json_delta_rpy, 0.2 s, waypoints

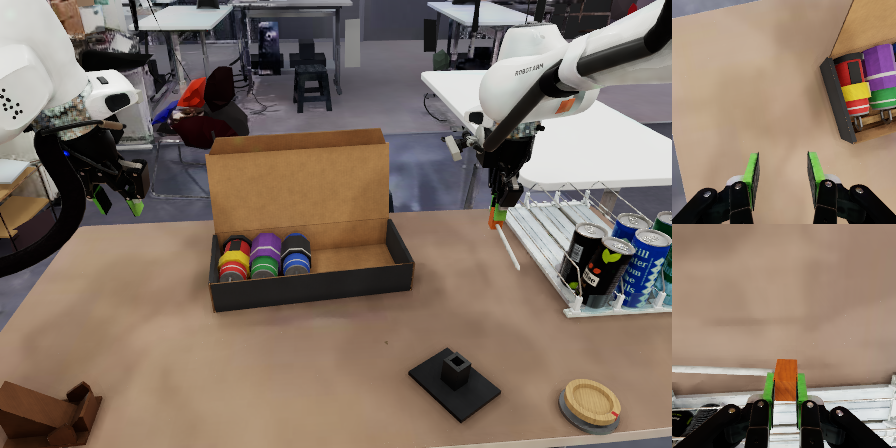R 643 -335 99, 0 -1 -100, 100 -10 0, 22. L 528 336 202, 33 -7 -94, -19 -98 0, 45. Camera -149 53 564, 85 -7 -52, -8 -100 0

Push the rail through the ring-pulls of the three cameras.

{"right": {"position": {"x": -7.9, "y": 19.8, "z": 16.8}, "rotation": {"roll": -0.1, "pitch": 0.5, "yaw": -5.9}, "grip": 0.00}}
